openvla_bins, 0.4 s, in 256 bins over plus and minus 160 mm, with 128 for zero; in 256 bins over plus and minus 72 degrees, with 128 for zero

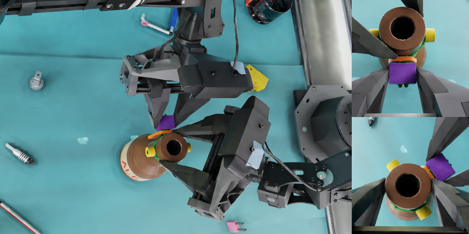R -3 46 578, -87 -18 47, 37 -86 36, 43. L -14 7 594, -22 81 54, -90 3 -43, 25. Camera 696, 37 -21 -90

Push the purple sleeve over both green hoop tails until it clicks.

128 129 127 128 128 128 0 128 129 128 128 128 128 151
